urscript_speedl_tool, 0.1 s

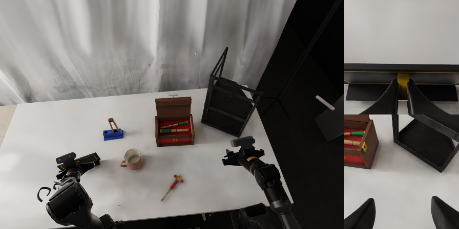R 251 813 374, -16 69 70, 97 -2 24, 63. L -468 983 381, -26 73 63, 93 0 38, 12. Camera 1057, -1 82 57, 100 1 0

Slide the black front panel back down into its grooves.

speedl(in_tool([0.000, 0.000, 0.000, 0.00, 0.00, 0.00]), a=5) # right
rq_move(91) # right
speedl(in_tool([0.127, 0.160, -0.044, 0.07, 0.13, 0.25]), a=5) # left
rq_move(255) # left
